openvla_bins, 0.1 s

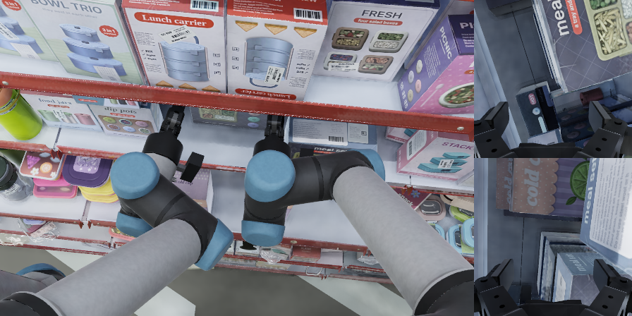R 87 -109 904, 15 -84 53, 5 54 84, 77. L -120 -125 908, 22 -86 46, -31 38 87, 77. Camera 1291, 2 -38 -93

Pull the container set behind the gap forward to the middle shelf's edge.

128 121 131 132 126 122 230 129 121 131 131 126 126 231
